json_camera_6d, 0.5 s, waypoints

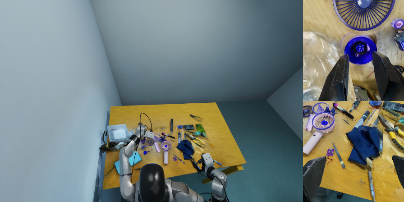R 294 368 768, -31 -16 94, 93 -26 26, 82. L -72 312 990, 0 66 75, -13 75 -65, 26. Camera 990, -1 -65 -76
{"right": {"position": [0.294, 0.368, 0.768], "rotation": [-0.199, -0.952, -0.232, 0.929, -0.259, 0.263], "gripper": 0.082}, "left": {"position": [-0.072, 0.312, 0.990], "rotation": [0.991, 0.100, -0.086, -0.132, 0.747, -0.651], "gripper": 0.026}}

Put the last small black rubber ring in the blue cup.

{"right": {"position": [0.294, 0.368, 0.768], "rotation": [-0.199, -0.952, -0.232, 0.929, -0.259, 0.263], "gripper": 0.082}, "left": {"position": [-0.043, 0.315, 0.948], "rotation": [0.991, 0.103, -0.086, -0.134, 0.748, -0.650], "gripper": 0.031}}
